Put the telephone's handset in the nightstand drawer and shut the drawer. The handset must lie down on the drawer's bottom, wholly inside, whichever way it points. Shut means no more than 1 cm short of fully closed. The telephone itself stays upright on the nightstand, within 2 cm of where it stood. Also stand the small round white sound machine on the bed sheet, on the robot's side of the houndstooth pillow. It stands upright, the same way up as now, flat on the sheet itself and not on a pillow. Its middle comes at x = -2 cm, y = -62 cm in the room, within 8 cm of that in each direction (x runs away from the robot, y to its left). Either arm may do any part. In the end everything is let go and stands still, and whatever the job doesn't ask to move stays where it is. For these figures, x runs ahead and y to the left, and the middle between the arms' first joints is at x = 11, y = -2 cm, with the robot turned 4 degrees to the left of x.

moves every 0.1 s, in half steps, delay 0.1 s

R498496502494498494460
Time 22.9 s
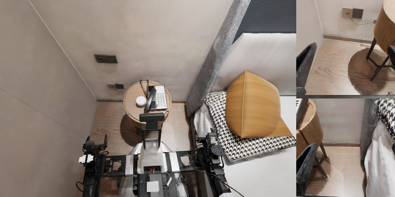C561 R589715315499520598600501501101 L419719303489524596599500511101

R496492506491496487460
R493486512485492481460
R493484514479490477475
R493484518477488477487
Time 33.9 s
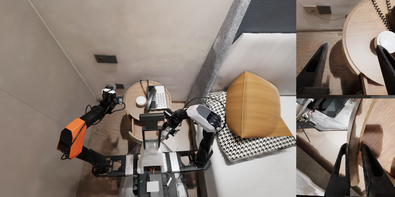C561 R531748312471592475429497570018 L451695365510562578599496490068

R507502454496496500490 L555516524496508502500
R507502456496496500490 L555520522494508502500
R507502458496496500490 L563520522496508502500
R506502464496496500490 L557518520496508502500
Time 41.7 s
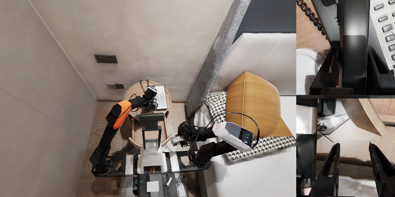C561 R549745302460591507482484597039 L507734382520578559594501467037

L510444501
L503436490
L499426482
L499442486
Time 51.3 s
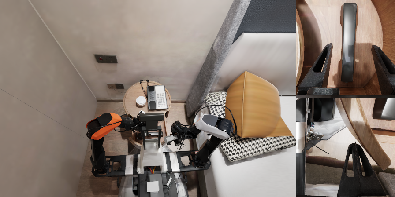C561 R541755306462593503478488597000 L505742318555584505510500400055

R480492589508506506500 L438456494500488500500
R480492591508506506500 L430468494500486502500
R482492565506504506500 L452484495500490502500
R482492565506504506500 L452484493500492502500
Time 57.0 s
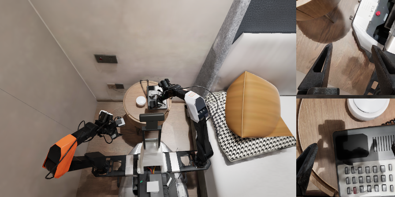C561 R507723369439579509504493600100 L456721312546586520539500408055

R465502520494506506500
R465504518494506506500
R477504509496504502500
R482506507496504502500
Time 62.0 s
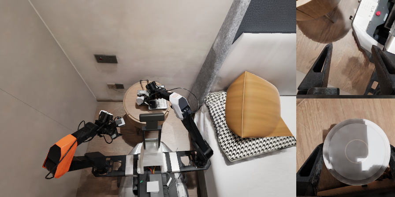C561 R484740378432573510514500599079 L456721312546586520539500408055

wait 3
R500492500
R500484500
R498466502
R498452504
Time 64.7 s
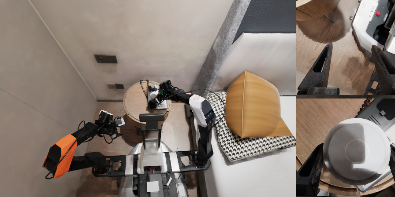C561 R512716375448576540562501578079 L456721312546586520539500408055

R558474502504524500490
R554470499506522502490
R554474499506524504490
R556476498504524502490
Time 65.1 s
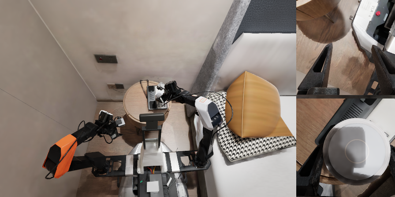C561 R523713374456576548574500567079 L456721312546586520539500408055

R534478500504514502490
R526480500504510502490
R528484498504512502490
R530484498506512502490
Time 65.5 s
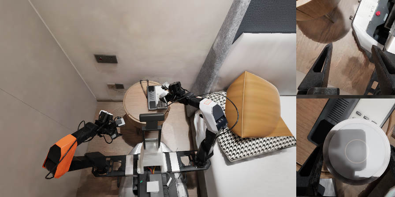C561 R530711374461575553581500559079 L456721312546586520539500408055

R524482500506510504490
R520484499504508504490
R518486499504508502490
R518486501504508502490
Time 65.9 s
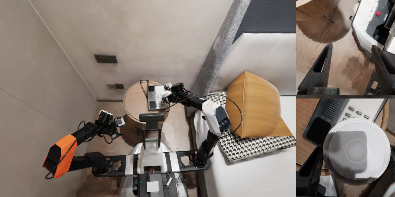C561 R534711373464575556584501554079 L456721312546586520539500408055

R518486501504508502490
R516484501504508502490
R510486501504504502490
R504488502
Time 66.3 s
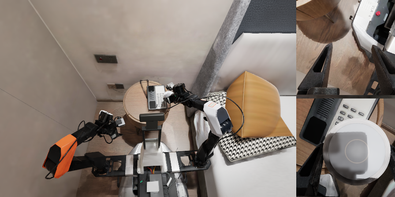C561 R537710373466575557586501551079 L456721312546586520539500408055

R502490502
R502488504
R502488504
R502490502
R500492502
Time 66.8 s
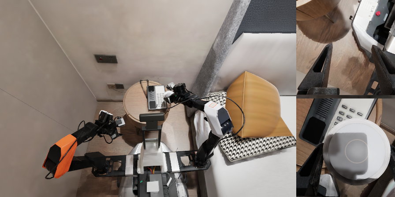C561 R537709373466574558587500550079 L456721312546586520539500408055

hold
hold
hold
R530496504500508500490
R560492506500514500490
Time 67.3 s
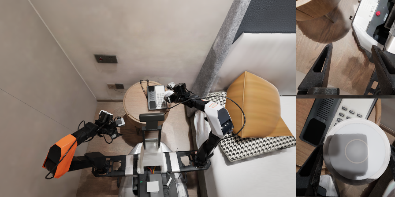C561 R538709373466573559587500550079 L456721312546586520539500408055

R564490506500516498490
R566490502498516498490
R570492498498516500490
R566492498498516500490
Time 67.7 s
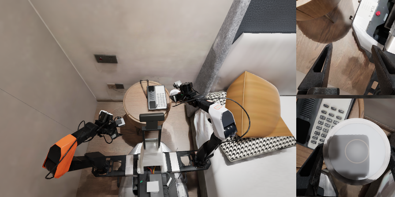C561 R549707374472574562591500541079 L456721312546586520539500408055

R567490494498518500490
R571490491498518500490
R561492492500516500490
R559490488500516500490
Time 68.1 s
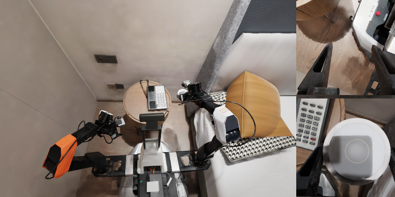C561 R562704374480574564595500530079 L456721312546586520539500408055

R565490482498518500490
R578488477498522500490
R557490484500516500490
R554492477500518500490
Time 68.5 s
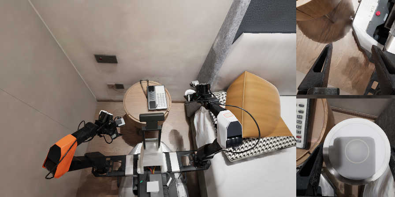C561 R574702371487574566598500519079 L456721312546586520539500408055

R558492468500522500490
R569488460500524500490
R550490471500518500490
R550492469500518500490
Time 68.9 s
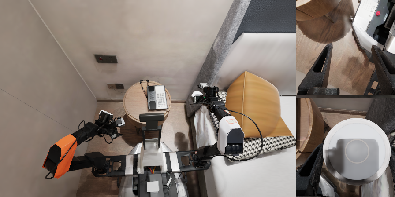C561 R585700365496574568600500506079 L456721312546586520539500408055

R558494464498522500490
R563490462498524500490
R562488464498524500490
R565490462498526500490
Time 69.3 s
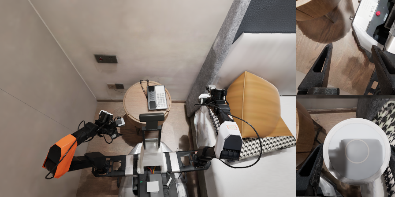C561 R596698359505574567600500493079 L456721312546586520539500408055

R569488460500526498490
R569488462498526498490
R573490461496528500490
R564492466498524500490
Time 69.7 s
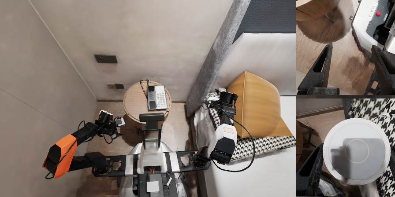C561 R608696352516575565597499477079 L456721312546586520539500408055

R564490464498526498490
R565490458498528500490
R559490462498526500490
R555488457498528500490
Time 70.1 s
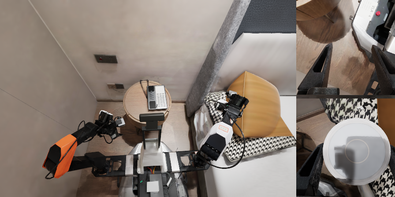C561 R620693345527575561592498461079 L456721312546586520539500408055

R551488451500528502490
R552484443502532502490
R550484437502534500490
R537486448502526500490
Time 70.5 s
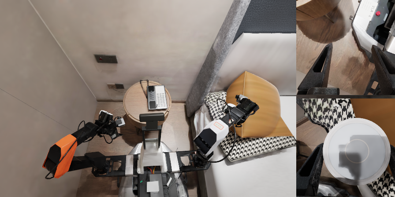C561 R629690336538574555584498445079 L456721312546586520539500408055

R538490446502528500490
R542490441502532502490
R540492442502530502490
R542494443502530502490
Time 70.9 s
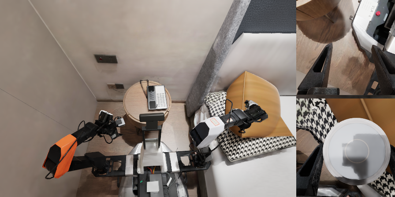C561 R636687325548573549572499431079 L456721312546586520539500408055

R546500439502532502490
R539502448500528502490
R538504446500528502490
R538506440500528502490
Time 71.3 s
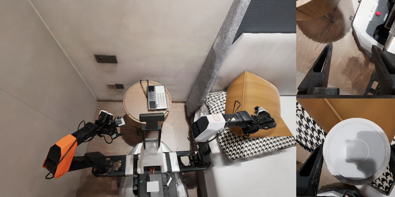C561 R643686315556573540558499419079 L456721312546586520539500408055

R539510430502532502490
R535516426502532502490
R531520426502530504490
R531524426502528504490
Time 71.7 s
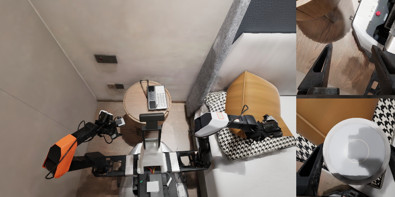C561 R650687303563572528541499409079 L456721312546586520539500408055

R531528426502526502490
R526526440502522502490
R524528441502522502490
R526532438500522502490
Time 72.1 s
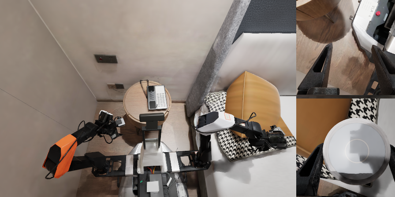C561 R655691290567572518527499404079 L456721312546586520539500408055

R522532443500520504490
R516536443502518504490
R514540437502518502490
R511544429502522502490
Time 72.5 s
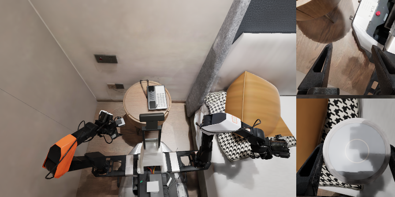C561 R659696280569572509515499401079 L456721312546586520539500408055

R507538446504518504490
R501536448502516504490
R498540440502518502490
R494546431502522502490
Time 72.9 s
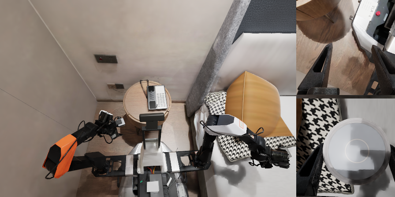C561 R661702269570572502504499400079 L456721312546586520539500408055

R493540447504518504490
R489542451504516504490
R485546445502518502490
R482554441502522502490
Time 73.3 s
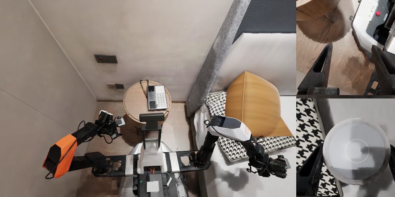C561 R660708258569572494492499400079 L456721312546586520539500408055

R483562445504522504490
R485568449504520504490
R490548467504512502490
R494554476504510502490
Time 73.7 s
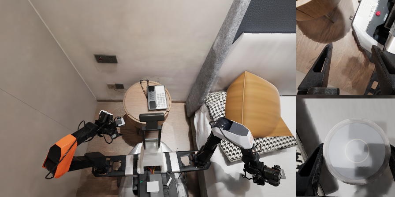C561 R658718248568572485480499402079 L456721312546586520539500408055

R498560472502512502490
R496570472504512504490
R493550486506508504490
R497540488504506502490
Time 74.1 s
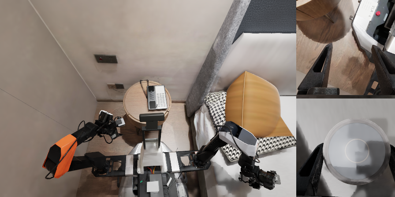C561 R658728243566572482473500404079 L456721312546586520539500408055

R501534486
R499540486502506502490
R495538490504506504490
R496532494504504504490
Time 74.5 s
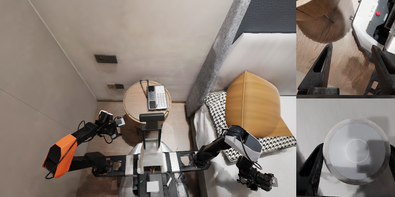C561 R658733240566572479471500404079 L456721312546586520539500408055

R498526494
R498522496502504502490
R498522496
R498522498
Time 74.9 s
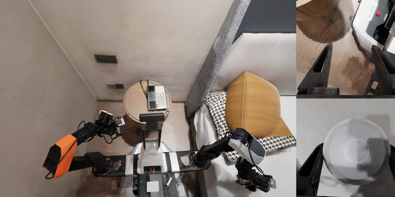C561 R658736238566572478468500405079 L456721312546586520539500408055

R496522498502502502490
R496516500
R496510500
R498508502
